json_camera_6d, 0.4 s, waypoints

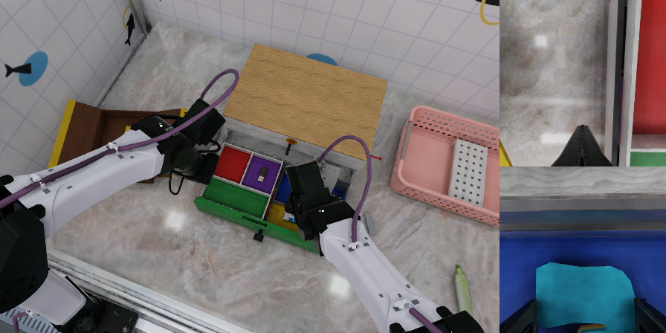R 143 72 750, 15 -10 98, 94 32 -11, 57. L -115 6 737, 6 16 99, 94 33 -11, 0. Camera 753, 0 -38 -92
{"right": {"position": [0.143, 0.072, 0.750], "rotation": [0.304, -0.943, -0.138, 0.941, 0.319, -0.112], "gripper": 0.057}, "left": {"position": [-0.115, 0.006, 0.737], "rotation": [0.341, -0.931, 0.132, 0.938, 0.329, -0.107], "gripper": 0.000}}

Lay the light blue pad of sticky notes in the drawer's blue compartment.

{"right": {"position": [0.144, 0.073, 0.753], "rotation": [0.301, -0.944, -0.138, 0.938, 0.319, -0.133], "gripper": 0.046}, "left": {"position": [-0.113, 0.005, 0.737], "rotation": [0.335, -0.936, 0.108, 0.938, 0.320, -0.133], "gripper": 0.000}}
